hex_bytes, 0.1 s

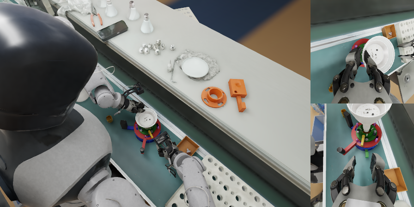R 31 923 315, -49 57 66, 81 0 59, 44. L -72 887 497, 70 71 10, 44 -31 -84, 5. Camera 1065, 0 85 52, 100 0 0

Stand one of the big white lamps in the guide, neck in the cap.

800800800800800800A3E7E77F4815800800800FFF
